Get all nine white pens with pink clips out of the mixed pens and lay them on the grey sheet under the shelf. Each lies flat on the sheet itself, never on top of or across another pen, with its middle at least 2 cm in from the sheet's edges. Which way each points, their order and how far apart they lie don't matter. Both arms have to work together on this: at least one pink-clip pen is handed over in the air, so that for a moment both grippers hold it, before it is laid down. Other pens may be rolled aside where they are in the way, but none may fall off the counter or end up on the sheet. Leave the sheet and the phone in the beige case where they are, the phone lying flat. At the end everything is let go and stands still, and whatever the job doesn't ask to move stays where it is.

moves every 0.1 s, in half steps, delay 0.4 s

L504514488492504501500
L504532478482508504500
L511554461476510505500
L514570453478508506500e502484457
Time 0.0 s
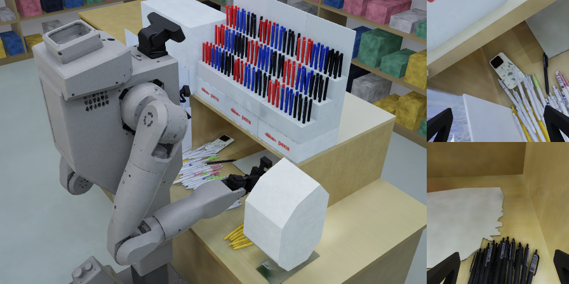C534 R560788605575533557560502420089e428780515 L471758687565561545525539411089e373781593

L516580442478508506500e501476441
L513588435475508507500
L512588437475508507500
L511588438478508506500
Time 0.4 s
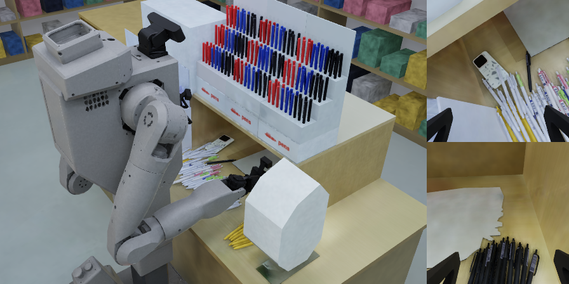C534 R560788605575533557560502420089e428780515 L473764681567566534518530406089e373780593

L512582439478510506500e479486482
L512580439475510507500e479490495
L505564459482506507500
L502550474491502506500
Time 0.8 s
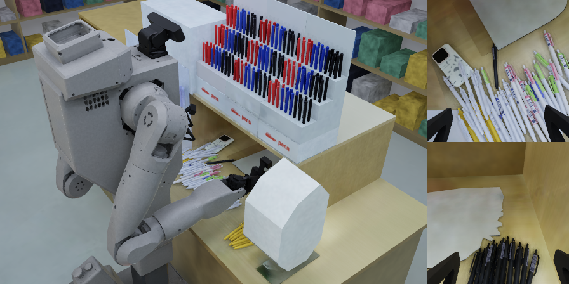C534 R560788605575533557560502420089e428780515 L478779668567572518510515402089e373777584

L498528486
L496514495e489498504
L492508504e487502511
L492506504
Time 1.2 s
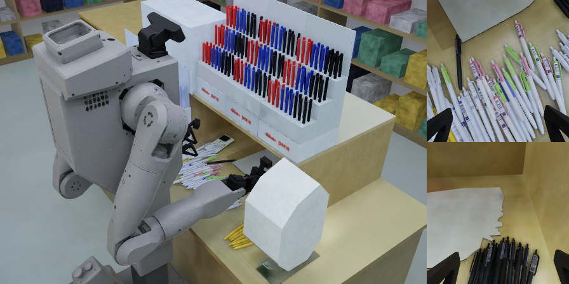C534 R560788605575533557560502420089e428780515 L481792658566575503504501400089e370775581

L494506505
L494506505
L495506504
L496504502
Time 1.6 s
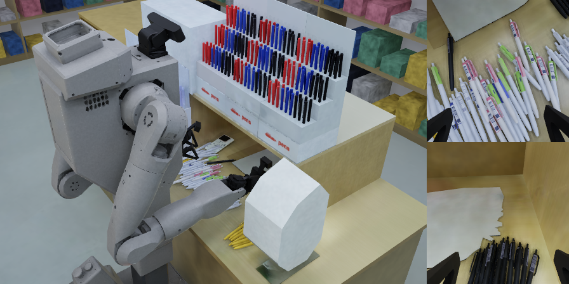C534 R560788605575533557560502420089e428780515 L482793656566575502503499400089e370774581

hold
hold
hold
L502500501e499502504
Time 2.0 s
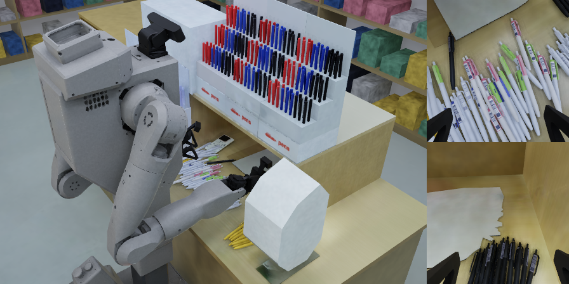C534 R560788605575533557560502420089e428780515 L481794656566575502504500400089e369774581

L507496500500500497500e496504509
L518492503502502494500e493506517
L526486505504502491500e491508523
L535480506507502488500e489510532
L542476504507502483500e485512537
L544476505506500482500e482514544
L545474503506500482500e482514551
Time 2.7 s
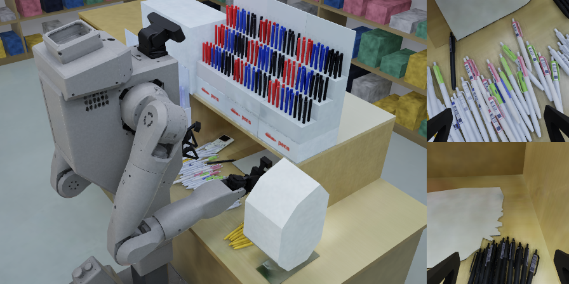C534 R560788605575533557560502420089e428780515 L482793657567574503504500400089e368775583

L545472503506500482500e482516559
L546472502504498481500e481514563
L544476500501498481500e480514567
L540480500499496484500e481512573
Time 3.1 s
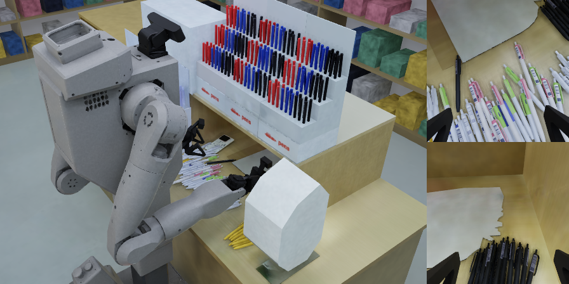C534 R560788605575533557560502420089e428780515 L490789657575566506505503400089e365777590

L536484502499494487500e481512576
L530488500498494489500e482508579
L524498501496492492500e481506580
L518506503495492496500e481502583
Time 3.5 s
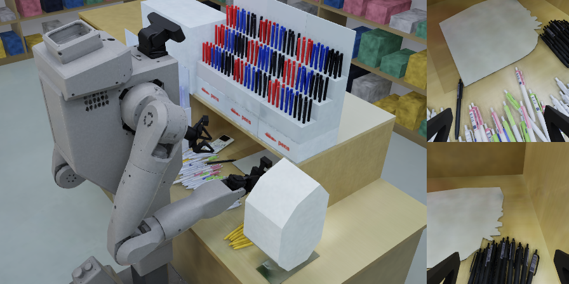C534 R560788605575533557560502420089e428780515 L499784657582556509509503400089e361779602

L512512504496492499500e483500584
L506518509494490501500e484498583
L498528509494488505500e485494581
L491536508493488510500e486492579
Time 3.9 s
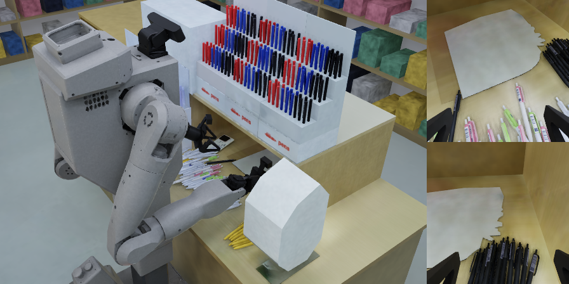C534 R560788605575533557560502420089e428780515 L504783657585551513516499401089e358781616

L486538509495488514500e487490578
L481540513497488515500e490488574
L477542515495490516500e491486570
L471542516497490518500e491484566
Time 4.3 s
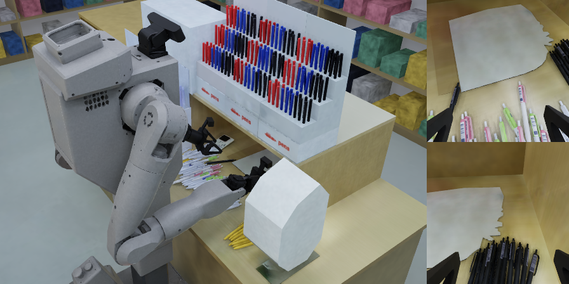C534 R560788605575533557560502420089e428780515 L505787658583553518524494403089e355780629

L470540517499490519500e493484560
L471538513500492517500e494484552
L471534516501492516500e496486546
L472528514499494514500e496486539
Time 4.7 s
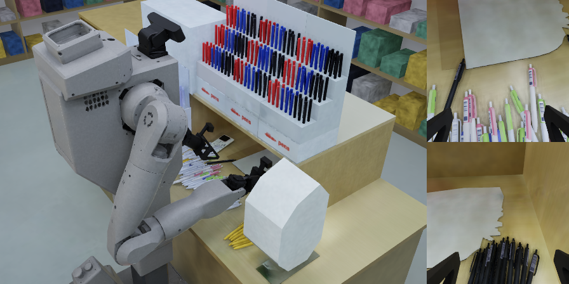C534 R560788605575533557560502420089e428780515 L499797660574564522535492407089e352778644

L477522511499496512500e496490532
L486514509501496508500e499492524
L492508504e501496516
Le501498506
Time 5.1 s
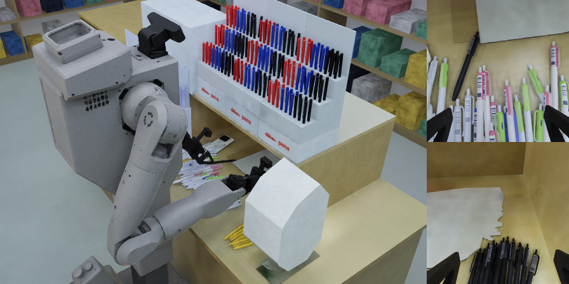C534 R560788605575533557560502420089e428780515 L493805663563573526542496409089e350775653

hold
hold
hold
hold
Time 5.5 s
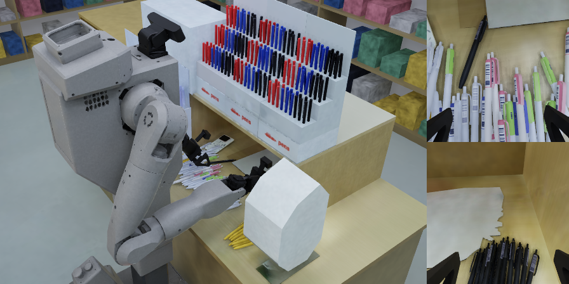C534 R560788605575533557560502420089e428780515 L490809664558576527544499410089e350773657

L519506494500498500460
L538512488500496500460
L557526483500494500460
L565530479498494499463
L544536488498496499479
L522536497500496497492
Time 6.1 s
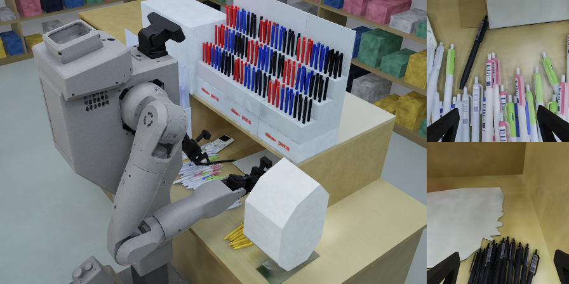C534 R560788605575533557560502420089e428780515 L490809664558576528544499410075e350773657

L505522504e503504482
L499512502e499504484
L498504496
L501500496
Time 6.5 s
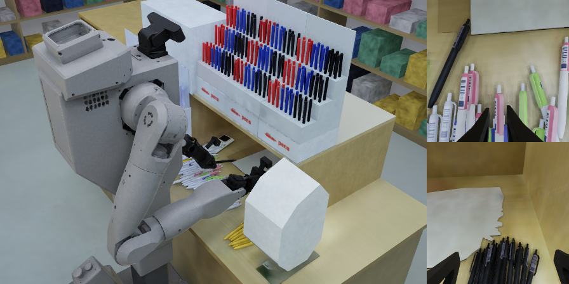C534 R560788605575533557560502420089e428780515 L501816661557576530548499412017e361780651

hold
hold
hold
L502508497
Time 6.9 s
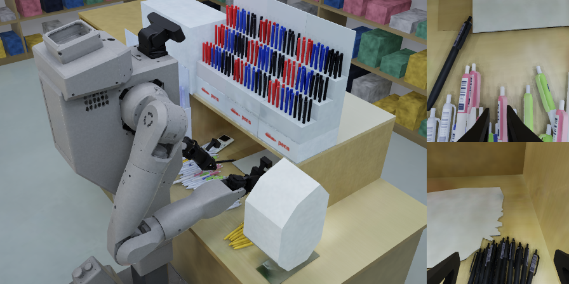C534 R560788605575533557560502420089e428780515 L500818662557576531549500413017e361780650

L504518495
L502526497
L500530497
L500524500
L502520501e502504484
L502512501502500501491e503504480
L501506498499500502491
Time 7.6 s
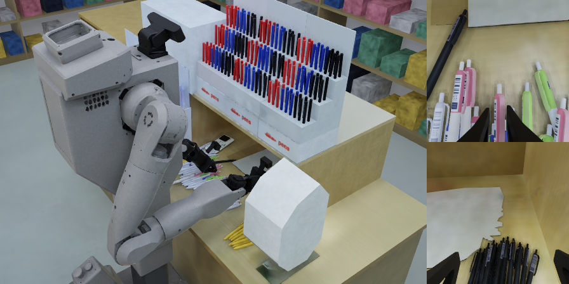C534 R560788605575533557560502420089e428780515 L501821661557576531548499413017e361780649

L498504499499500502495
L498502503
L498494503
L498486503
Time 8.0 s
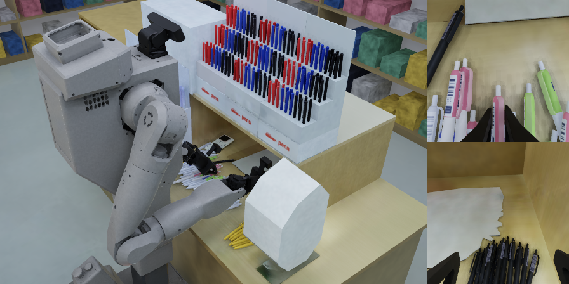C534 R560788605575533557560502420089e428780515 L501824661557576531548500412011e362781648

L498470499e497502483
L500458500e499504482
L501454498
L502454497
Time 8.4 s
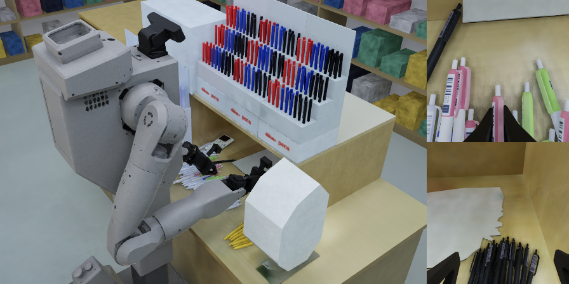C534 R560788605575533557560502420089e428780515 L501824660557576531548499412010e362781647

L500472500
L500488500
hold
hold
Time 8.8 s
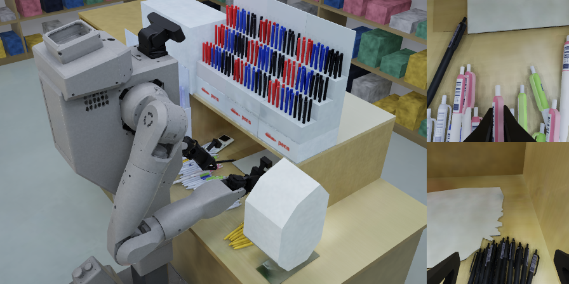C534 R560788605575533557560502420089e428780515 L501817660557576530548500412010e362782645

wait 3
R482504504514496518460 L505494504497500498500
R466508509530490537460 L512486507495500496500
R445512514536490546460 L526476509484498488500
R433516517534490545473e467486498 L539468504471496481500
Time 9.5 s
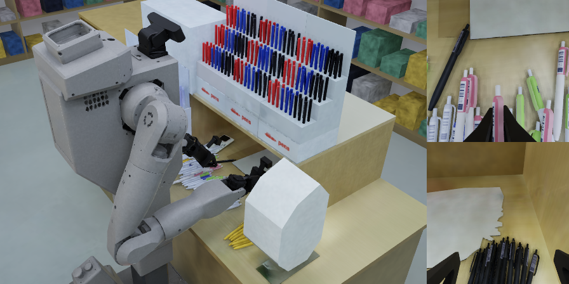C534 R560788605575533557560502420089e427780516 L501814660557576531548499412010e362782644

R423518520536490546489e468482486 L554460500467496478500
R423522517533488547500 L564460490469496477500e540512502
R425522517531488545500 L573466479468496476500e545512506
R427520521534490545500e474484488 L572474476468496479500
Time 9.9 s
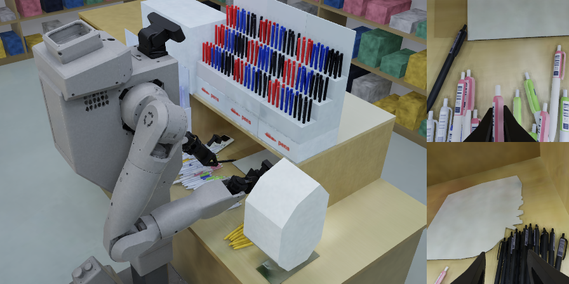C534 R553790607563538568560532427035e424780518 L503813661560577524548490413010e363782644

R427520525536490546500e483484475 L569482477470496480500
R426528520531488545500 L573480469467496478500e546512492
R428528524531488545500 L567484467467496478500e538508498
R429522532536488546500e489490492 L559488477468494479500
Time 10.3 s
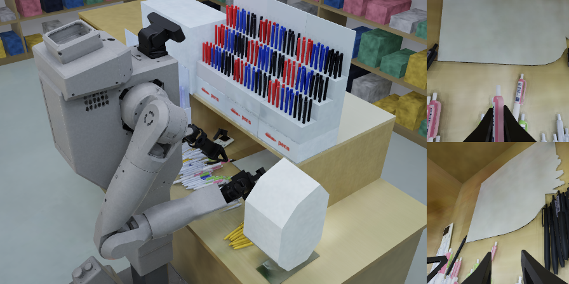C534 R538793612544536582550567444028e417777518 L515806658570571509547463420010e370785643

R437524538527492535500e502494474 L549494481470494480500
R445528537513492522500 L543494475465496479500
R470524530504498511500 L529494481478498486500
R483512533504500505500e526506475 L519498494489496494500
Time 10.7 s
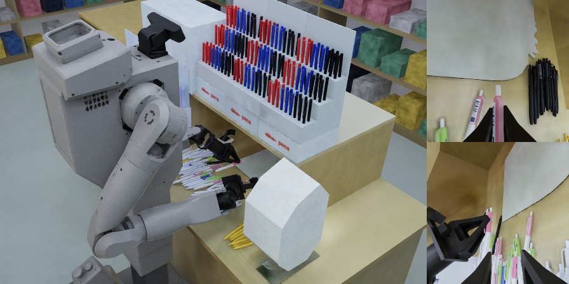C534 R523796617527525593528591468028e413774517 L528803652579561495542439432010e378787640

R495504521e528506469 L510498497
R500504503 L506496499e502500507
R508506493 L503498502e498500509
hold
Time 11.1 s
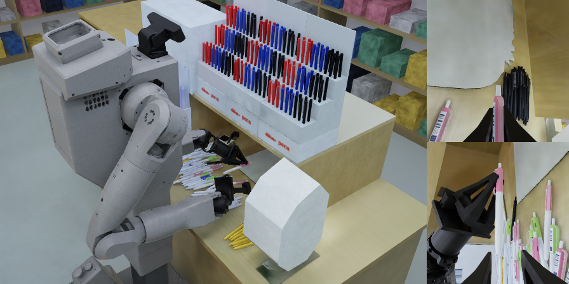C534 R514801625520519596515596478028e413773514 L535802648586550487536424446010e382788636

L503498502
L503496502
hold
hold
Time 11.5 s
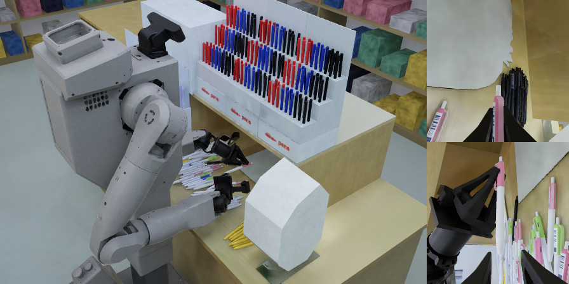C534 R514801626520519596515596478028e416774511 L535802648586549487536423448010e382788636

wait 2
R505502514
R509504524
R512504538e545520493
R514502545e554522488
R511504533
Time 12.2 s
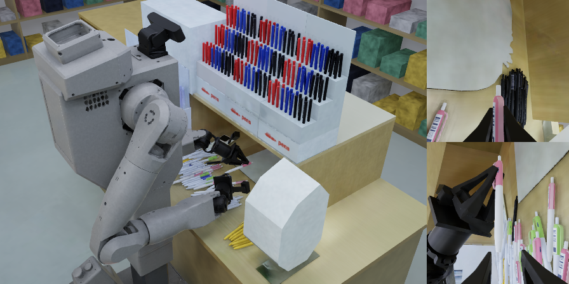C534 R514801626520519596515596478028e416774511 L536801648586549487536423448010e383788636

R516504519
R506500512500500500479
R500500507500500500479e518502486
R497502500500500500490e518500479
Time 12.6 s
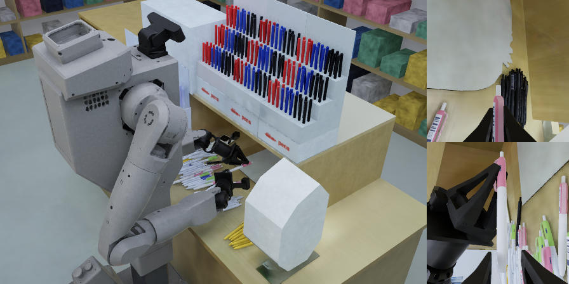C534 R515802633520518596514597479028e422777511 L536801648586549487536423448010e383788636

R500504497
R497504498
R498504499
R497504500
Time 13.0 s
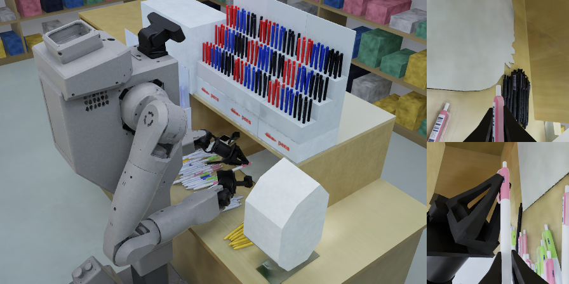C534 R517802636521518596514597479010e425778512 L536802648586550488537423447010e382788636

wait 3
L498500499500500500510
L498500499500500500509
L492494501500500500508
R502496501 L483490503
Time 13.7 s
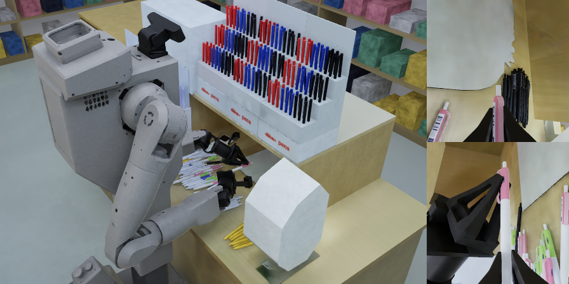C534 R517802635521518596515597479010e426778510 L535802648586550487537423447010e382788636

R522498494481502486500 L478488506
R541502488460504473500 L476494509
R569490487456502465500 L469504515
R588484492459502465500e577524500 L464506515
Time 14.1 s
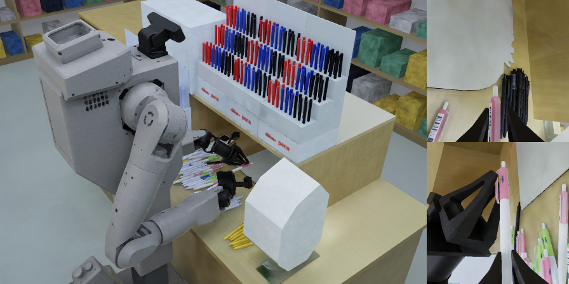C534 R517803635520518596515597479010e427779510 L535801648586549487536423447018e382788636

R602496500456502465500 L460520510520508510500
R605500506456502465500 L459532505539514518500
R604504517457502464500 L474546495548518523507
R602512523456502465500 L492544491548518523507e511492566
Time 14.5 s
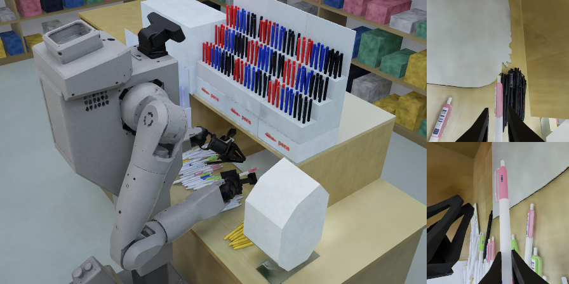C534 R525806632527541587528583452010e432780510 L531799650587548487535423447018e378787638

R596520528455502467500 L504544491548516523505e530494564
R600524529456502465500e612512540 L510544493548516523500
R587530534458502466500e608508540 L510542503549516521500
R583538529453502466500 L508540503549516521500
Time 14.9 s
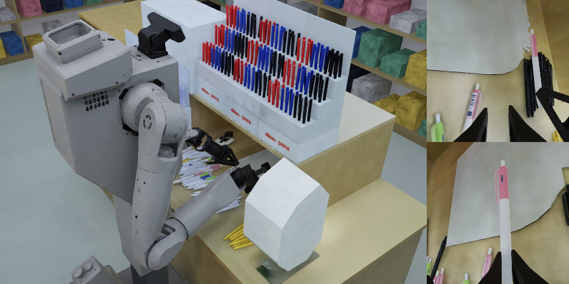C534 R545809632541560569544553428010e450785514 L524805649579561493538442427022e374785645

R562534521466502475500 L506534505545514520500
R535530521483500485500 L504530508540512520500e538496536
R513524509495500494500 L504524508524508511500e525494531
R499532504 L506516509510504503500
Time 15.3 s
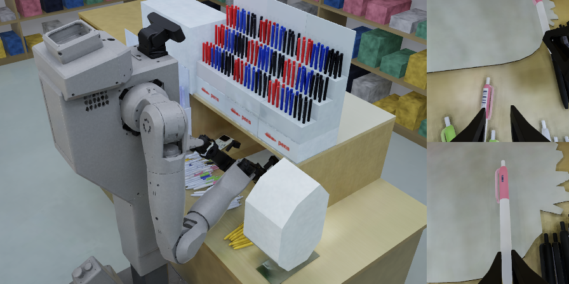C534 R562817636557568546550515415010e468788522 L526814646569572506534475409024e381785654

R498518503502500501510 L500510520
R499506504503498500510 L496510512
R496502505502498501508 L498506506
R496500505 L496504505
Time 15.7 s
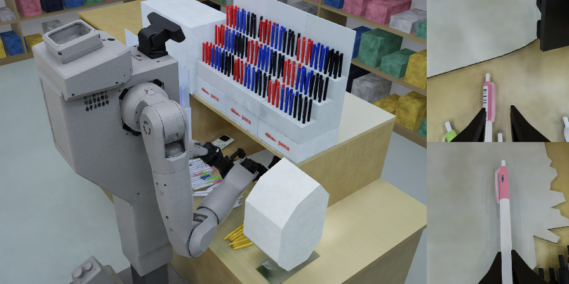C534 R569823639564567536550499413010e476788528 L527819644563576516527498404024e387784659

R496500505 L496504505
R498500503 L498504503
R498500503 L499502504
R498500503
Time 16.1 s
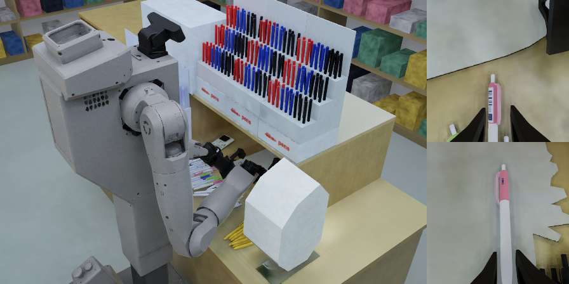C534 R569824639565567536550499413018e476788527 L527820645563576517527499404024e387784659

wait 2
L499506502
L499512502
L499518502
L500514500
L500512497
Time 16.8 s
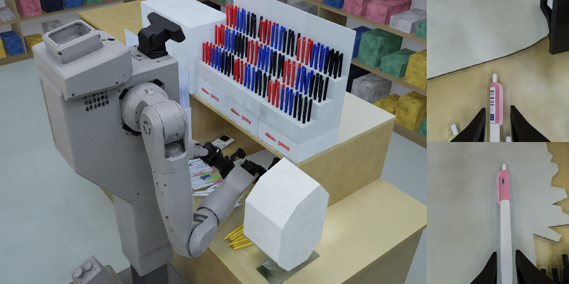C534 R569824639564567537550499413018e476788527 L527820646563576517528499404024e387784659

L499514494
L499518494
L500516497
L500510497
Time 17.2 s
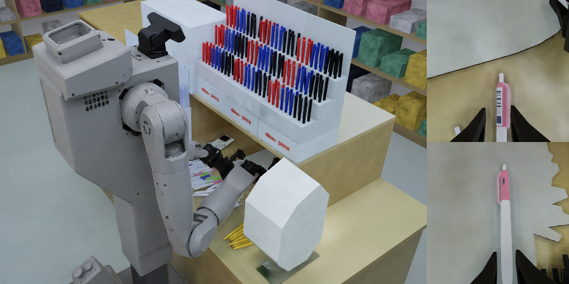C534 R569824639564567537550499414018e476788527 L526823648562576519529500404024e386784660

L501508496
L501508496
L501510496
L501508496
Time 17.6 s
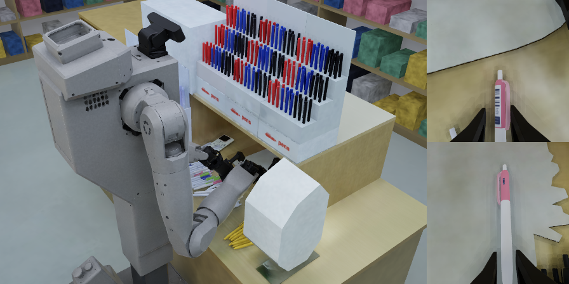C534 R569824639564567537550499414018e476788527 L526825647562576519529500404024e386784660

L500500500
hold
hold
hold
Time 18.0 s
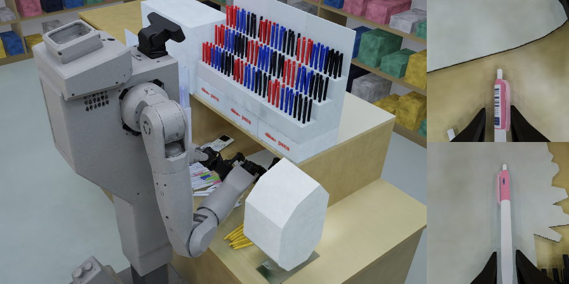C534 R569825639564567537550499414018e476788527 L526826647562576519529500404024e386784660

hold
R498474493 L500502497500500500485
R494448488 L499504494500500500485
R480424463504500495500 L499502494500500500491
R473418435505500494500 L498502493499500502495
R457438406504498491510 L499494494499500502495
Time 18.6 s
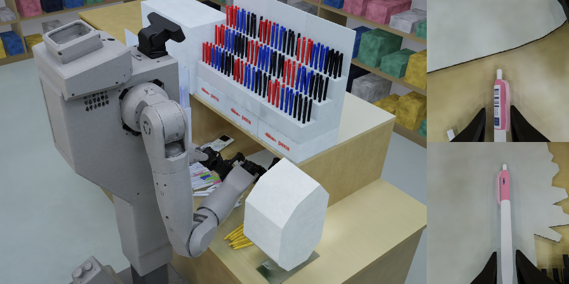C534 R568824639564568537550499414018e475788527 L526826647562576518529500404021e386784660

R448456395504498488510 L499486494498500499495
R444470387504498488506 L499470494
R442474383504498488500 L500458497
R444476387505496486500e441438364 L502452497
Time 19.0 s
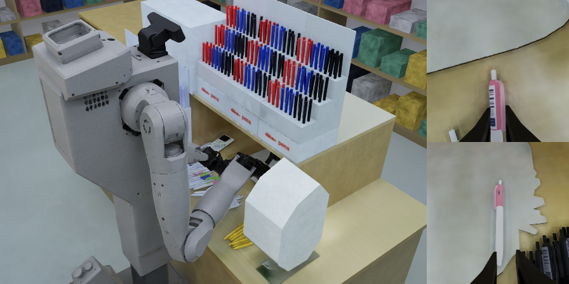C534 R564810632565565540551501414020e471787519 L526826648562576519529500404014e386784660

R445480392505496486500e442432370 L501454496
R456488418506496489500e455444402 L499472494
R464490431506496489500e464446414 L500488493
R471494441504498488500 L500500493e502498507
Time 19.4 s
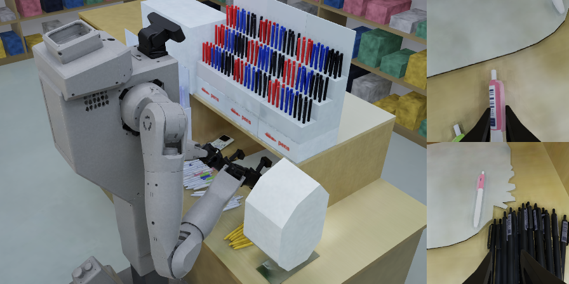C534 R554804614569559543553501415027e463780498 L526821647562576518528500404014e386784660

R483498465503498492500 L499502494e502498507
R495496486
R506492499 L503498502
R507490500
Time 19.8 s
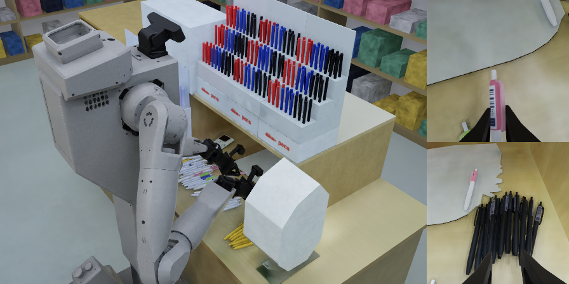C534 R548802602571553546554501416027e456772482 L526816647563576518528500404014e386784660

R504492501
R504494501
R503498500
hold
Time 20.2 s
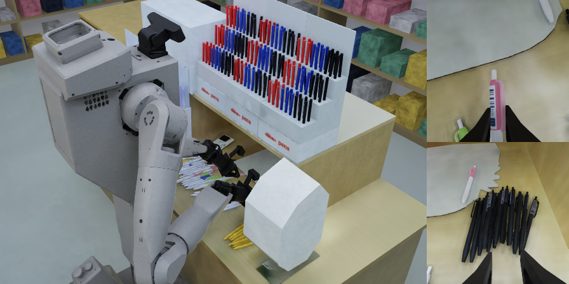C534 R545803597572551548555500417027e454768477 L526817646562576518528499404014e386784660

hold
hold
L521496505500496500490
L544492508500492500490
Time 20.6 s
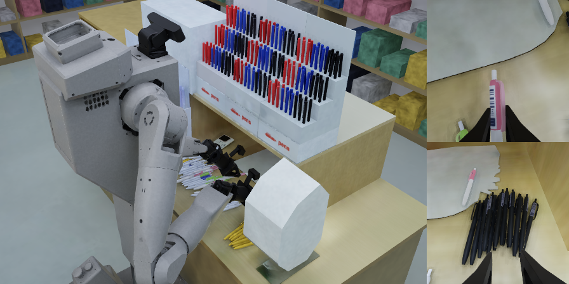C534 R545802598572550548555500417027e454768477 L526816646563576518528499404014e387784660

L577488510500490500504
L602478506500490497500
L617478509498490496500
L621482515500490497500
L620490516500488497500
L619492513500488497500
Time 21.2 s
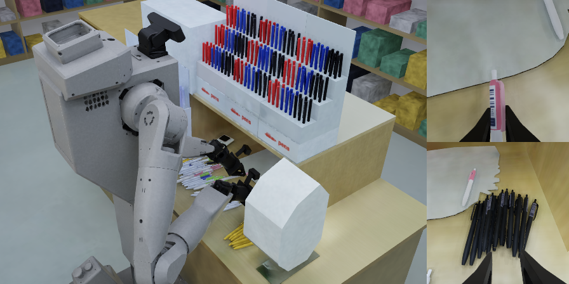C534 R545802598572550548555500417027e454768477 L535817649561576522533501406014e396785657

L618500512500490497500
L618508512501490498500
L599524511500492500500e597474472
L581536505498494499500e579476474
